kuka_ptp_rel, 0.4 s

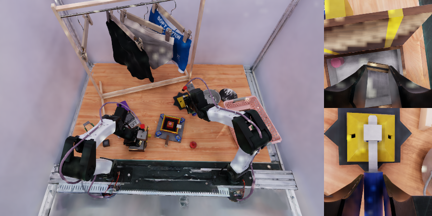R joints 30 101 55 3 9 -1, 393 -109 48, 71 23 -67, 40 -91 11, 26. L joints -11 75 35 -48 45 87, 162 176 39, -12 -70 -70, -99 15 1, 30. Camera -165 40 956, 51 2 -86, 2 -100 -1

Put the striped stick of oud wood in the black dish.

R: GRIP(0.0)
L: PTP_REL {A1 -5.28, A2 0.29, A3 16.06, A4 -12.40, A5 -10.02, A6 -15.59}
L: GRIP(18.8)
